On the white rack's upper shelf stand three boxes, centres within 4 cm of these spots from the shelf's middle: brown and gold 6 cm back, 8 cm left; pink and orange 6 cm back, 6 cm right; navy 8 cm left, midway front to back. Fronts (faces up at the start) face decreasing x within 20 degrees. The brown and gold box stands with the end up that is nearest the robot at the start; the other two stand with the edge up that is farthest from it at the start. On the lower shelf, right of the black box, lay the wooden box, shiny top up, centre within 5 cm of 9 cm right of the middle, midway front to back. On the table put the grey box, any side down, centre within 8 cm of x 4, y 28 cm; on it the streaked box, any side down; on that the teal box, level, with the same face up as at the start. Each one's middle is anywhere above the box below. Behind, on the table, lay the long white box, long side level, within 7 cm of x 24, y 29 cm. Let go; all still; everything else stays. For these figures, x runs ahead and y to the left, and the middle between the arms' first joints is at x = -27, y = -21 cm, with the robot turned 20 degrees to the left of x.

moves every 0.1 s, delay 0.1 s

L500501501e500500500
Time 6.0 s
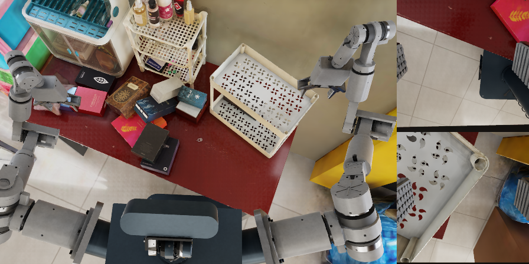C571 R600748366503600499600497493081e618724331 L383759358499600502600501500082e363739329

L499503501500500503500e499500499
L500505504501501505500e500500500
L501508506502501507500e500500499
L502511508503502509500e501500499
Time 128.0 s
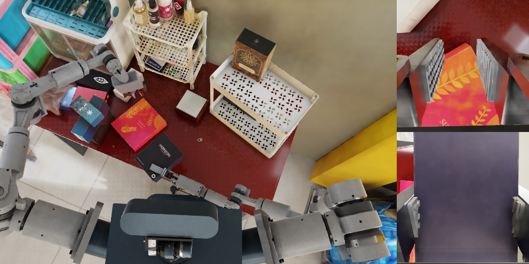C571 R459798316410505544490401492046e601768267 L434814400506598516596490526028e372712347

R533456514511497500490e543486523
R534455515511497499490
R533455514511497500490
R533454515511497500490
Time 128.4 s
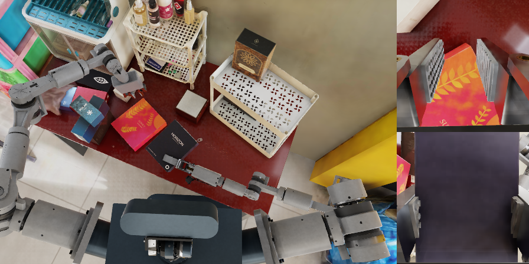C571 R473779321408500540490403476046e619761275 L434814400506598516596490526028e372712347

R533457514511497499490
R533456514511497499490
R533457514511497499490
R533454514511497500490
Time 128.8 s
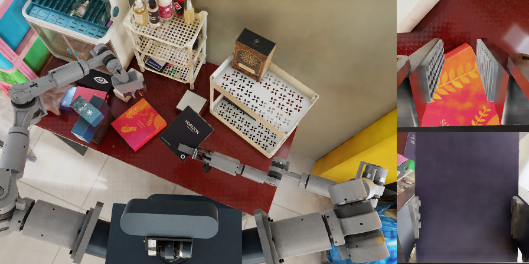C571 R487760327407495536490409461046e636750284 L434814400506598516596490526028e372712347

R533455515511497500490
R533457514511497500490
R533454514511497500490e531444530
R533455514511497499490e529434533
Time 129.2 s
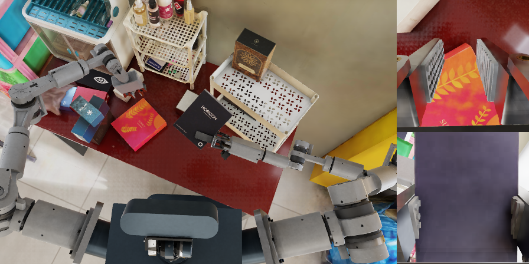C571 R501741332405490530492416447046e650732294 L434814400506598516596490526028e372712347

R532455514511497499490
R532455514511497499490
R533458514511497498490
R533458515512497498490
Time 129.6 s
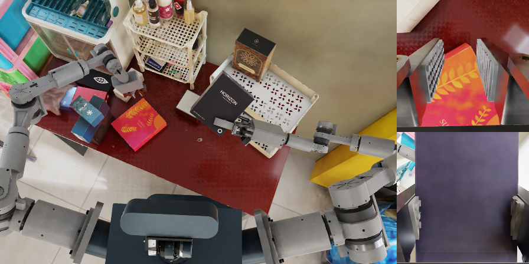C571 R515722337404487524494424435046e660704305 L434814400506598516596490526028e372712347

R518476509507498499490
R505495503
hold
hold
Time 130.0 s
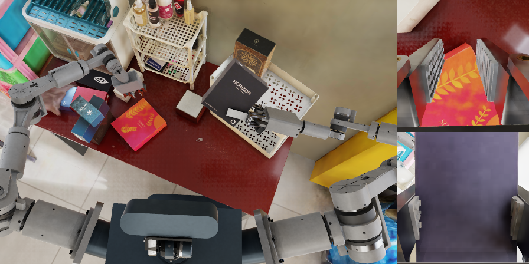C571 R522714340403487521494430429046e663688305 L434814400506598516596490526028e372712347

R499498499
R499498499
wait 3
R500505505502502497490e499498501
R500519520508504490490e497489506
R503535537515507481490e493479512
R510544552520509474490e491470514
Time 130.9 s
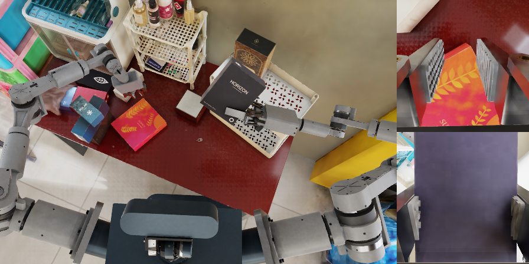C571 R522720346403496524483438424046e662685307 L434814400506598516596490526028e372712347

R522545562522509470490e490464513
R532538566523509469490e490462509
R539528564522508470490e491464506
R538517553517506476490e494471502
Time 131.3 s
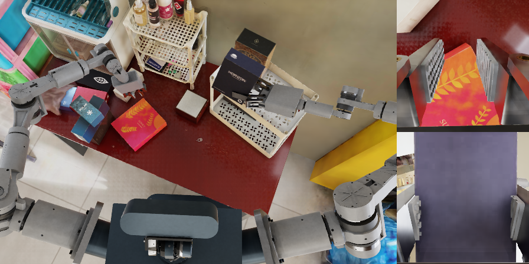C571 R534740372414530541452480415046e659671312 L434814400506598516596490526028e372712347

R524506532510504486490e496483500
R508500512504501495490e498493500
R501499502
hold
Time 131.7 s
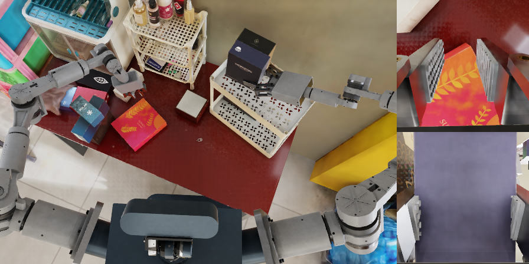C571 R543743383422540549447501415046e657664312 L434814400506598516596490526028e372712347

hold
hold
R500506501
R500512501500501501490
R500515500
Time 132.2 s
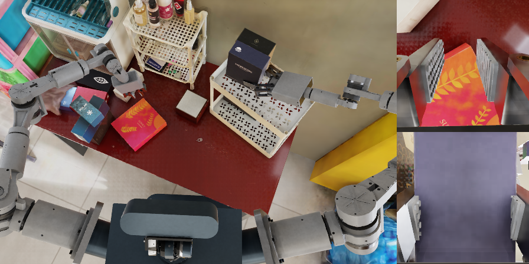C571 R543744383422539549447501415046e657665312 L434814400506598516596490526028e372712347

R501515500498501501490
R500513501
R500511501500501501490
R500509500
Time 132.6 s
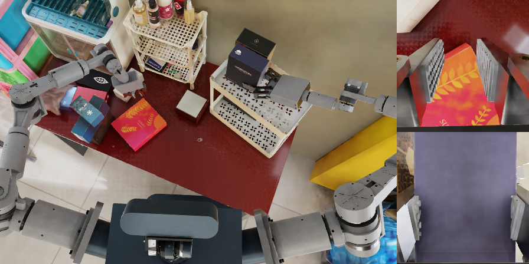C571 R544749384423539550446500416046e658671313 L434814400506598516596490526028e372712347

R501509500
R500508500
R500507500
R500507500
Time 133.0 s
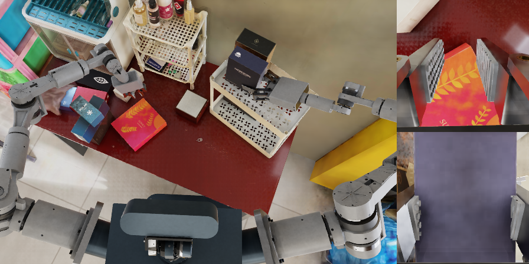C571 R544753384423538550445499416046e658675313 L434814400506598516596490526028e372712347

R500506500
R500506500
R500505500
R500505500
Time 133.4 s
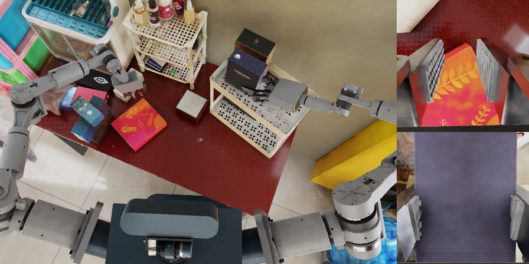C571 R544755384423538550445499416046e658678313 L434814400506598516596490526028e372712347

R500504500
R500503500
R500503500
R500503500
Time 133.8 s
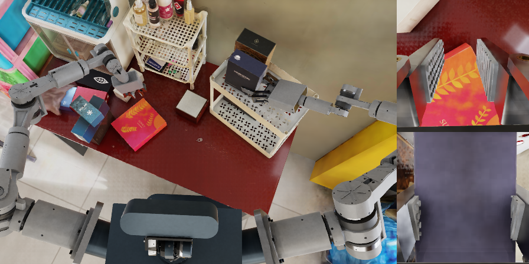C571 R544757384423539550445499416046e658679313 L434814400506598516596490526028e372712347

R500503500
R500502500
R500502500
R500502500e502506497
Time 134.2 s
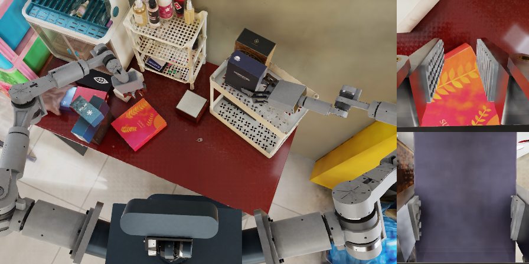C571 R544758384423538550445499416046e658680313 L434814400506598516596490526028e372712347

R500503500e502507497
R500503499
R500502500
R500502500
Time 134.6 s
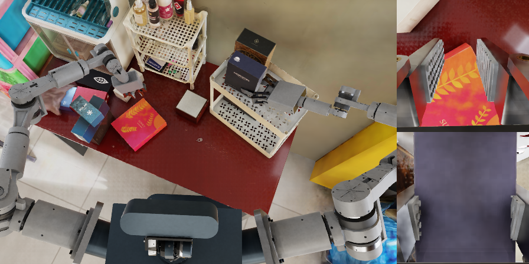C571 R544759384423538550445500416046e658682313 L434814400506598516596490526028e372712347

R500503500
R500503500
hold
hold
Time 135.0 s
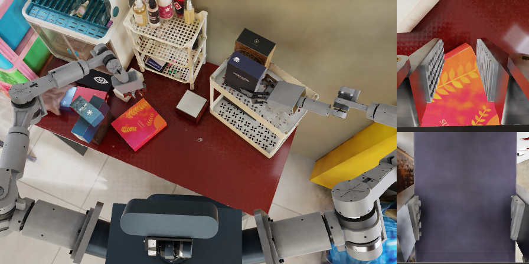C571 R543759384423538550445500416046e658683313 L434814400506598516596490526028e372712347

hold
hold
R500500500499500500518
R500500500499500500517
R500500500500500500516
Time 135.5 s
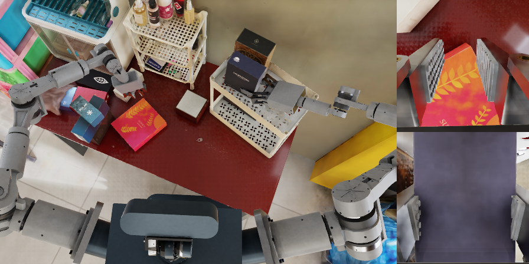C571 R543759384422538550445499416051e658682313 L434814400506598516596490526028e372712347

R500500500500500500508
hold
hold
hold
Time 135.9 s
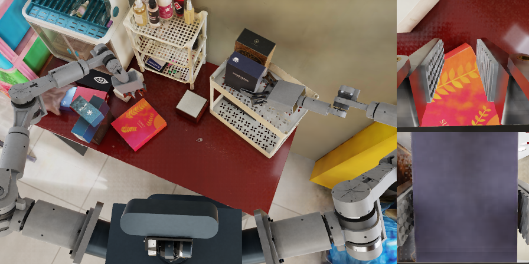C571 R543759384422538550445499416061e658681313 L434814400506598516596490526028e372712347

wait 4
R515485491
R529469483
R537464482
R536464483
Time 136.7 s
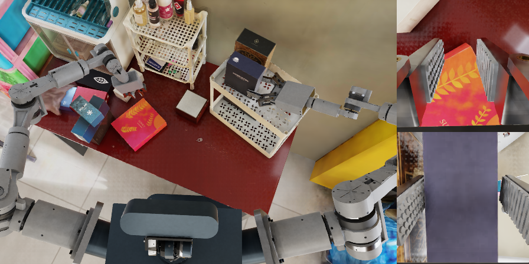C571 R550750379422537550446498416061e662672307 L434814400506598516596490526028e372712347

R526457487
R516451493
R508447497
R501443502
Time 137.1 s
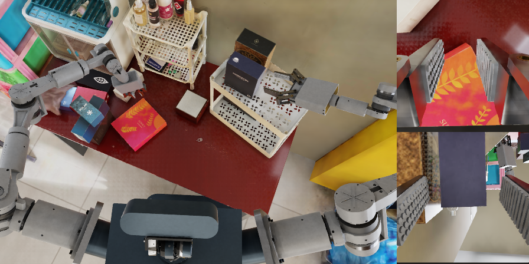C571 R559732373422538550446497416061e665653295 L434814400506598516596490526028e372712347

R499465502
R499488501
hold
hold
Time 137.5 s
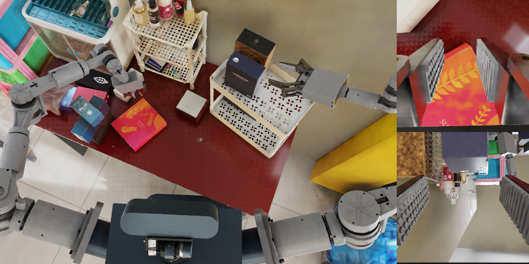C571 R559720373422537550446499416061e665645289 L434814400506598516596490526028e372712347

hold
hold
L500500500500500500540
L500500500500500500540
L500500500500500500540
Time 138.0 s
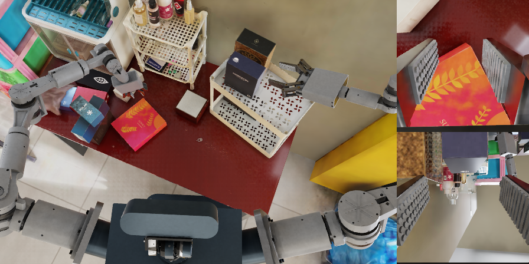C571 R559720373422537550446499416061e665645289 L434814400506598516596490526048e372712347

L500500500500500500523
L500500500500500500511
hold
hold
